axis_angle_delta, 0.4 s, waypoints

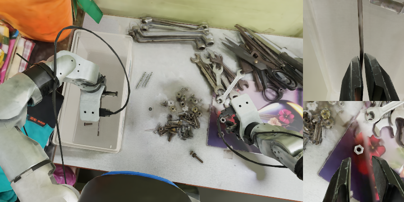R 252 -207 60, 38 25 -89, 53 -85 -1, 24. L 278 172 58, 3 0 -100, -5 100 0, 4. Camera 98 -2 722, 26 4 -96, 14 -99 0

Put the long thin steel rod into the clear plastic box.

right position: 0.0 0.0 0.0; gripper: 2.4
left position: 0.3 0.0 -1.9; rotation: 0.45 -0.84 0.29 1.0; gripper: 0.0
